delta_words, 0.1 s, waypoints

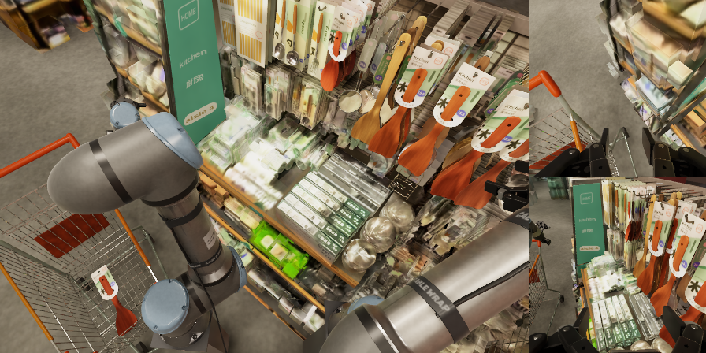R 445 468 315, -44 53 72, 86 1 51, 88. L -495 860 730, -37 83 43, 92 27 28, 43. Camera 1884, 1 84 55, 100 -1 0

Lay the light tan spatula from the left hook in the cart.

R right 0 cw 1 L right 106 up 54 away 70 tipaway 6 cw 6 tipleft 3 open 1
